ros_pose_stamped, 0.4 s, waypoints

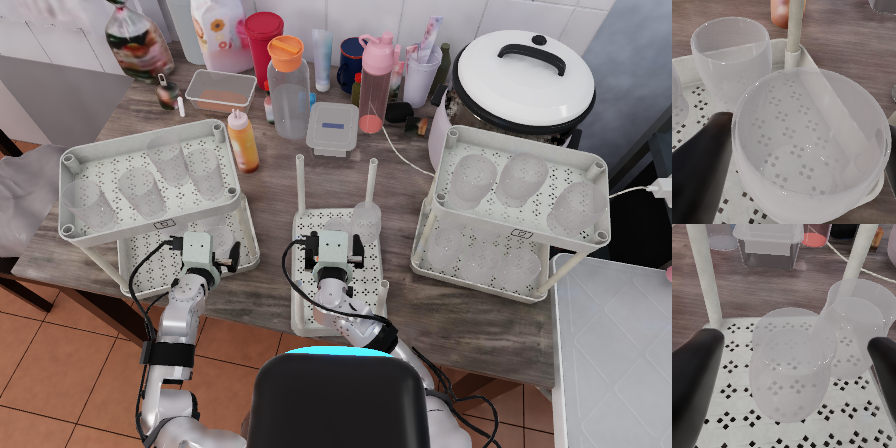R 410 -5 153, 95 -6 -32, -6 -100 2, 71. L 414 236 112, 90 -10 -42, -10 -99 2, 68. Camera -4 6 907, 51 -1 -86, 1 -100 2
right_pose: {position: {x: 0.4096, y: -0.0047, z: 0.1529}, orientation: {x: 0.811, y: -0.016, z: 0.584, w: 0.026}}
right_gripper: {position: 0.0715}
left_pose: {position: {x: 0.4141, y: 0.2357, z: 0.1117}, orientation: {x: 0.843, y: -0.036, z: 0.536, w: 0.034}}
left_gripper: {position: 0.0684}

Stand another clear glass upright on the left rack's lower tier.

right_pose: {position: {x: 0.4111, y: -0.0087, z: 0.1525}, orientation: {x: 0.811, y: -0.024, z: 0.584, w: 0.031}}
right_gripper: {position: 0.0725}
left_pose: {position: {x: 0.4158, y: 0.2440, z: 0.1189}, orientation: {x: 0.835, y: -0.032, z: 0.548, w: 0.026}}
left_gripper: {position: 0.0552}
